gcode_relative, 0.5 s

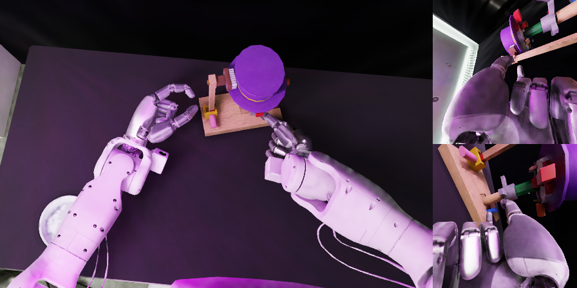R 547 -36 79, 57 79 -21, -15 36 92, 35, tips -49 -73 200, -45 -118 200, -24 -78 97, -4 -79 90, 16 -86 80. L 530 134 189, 33 -94 8, 93 31 -17, 21, tips -42 85 193, -41 113 193, -24 82 99, -5 83 92, 16 87 82. Camera 238 50 953, 26 3 -97, 11 -99 0

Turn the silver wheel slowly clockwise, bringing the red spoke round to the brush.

T1 G91 G1 X-3.7 Y-5.8 Z0.1 A0.0 B0.0 C0.0 S37.2
T2 G91 G1 X0.0 Y0.0 Z0.0 A0.0 B0.0 C0.0 S23.0
